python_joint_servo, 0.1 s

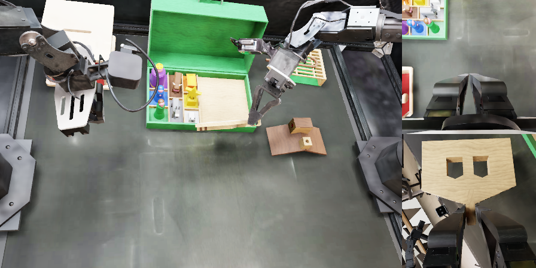R joints -32 7 22 54 63 -16, 75 -58 144, -56 49 -67, 48 -47 -74, 12. L joints 22 -35 48 -7 57 26, 67 236 154, 0 -38 -93, -100 0 0, 0. Camera -260 191 700, 46 -21 -86, -10 -98 19
right.servo_j([-0.557, 0.128, 0.379, 0.944, 1.093, -0.274])
right.gripper.move(0.012)
left.servo_j([0.386, -0.603, 0.842, -0.129, 0.987, 0.456])
left.gripper.move(0.000)

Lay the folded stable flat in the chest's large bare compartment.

right.servo_j([-0.593, 0.068, 0.473, 0.974, 0.993, -0.494])
right.gripper.move(0.000)
